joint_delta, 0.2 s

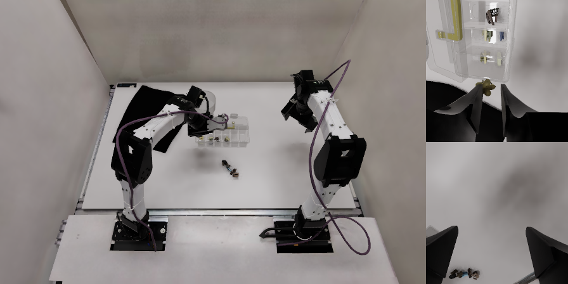R joints 2 106 100 -68 17 44, 388 -316 166, 29 -29 -91, -70 -71 1, 86. L joints -28 112 94 -51 14 61, 387 83 110, 21 -39 -90, -97 -1 -23, 23. Camera -183 23 954, 52 1 -85, 0 -100 -1

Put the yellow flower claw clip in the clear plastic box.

R500500500500500500499 L506507500504516512493
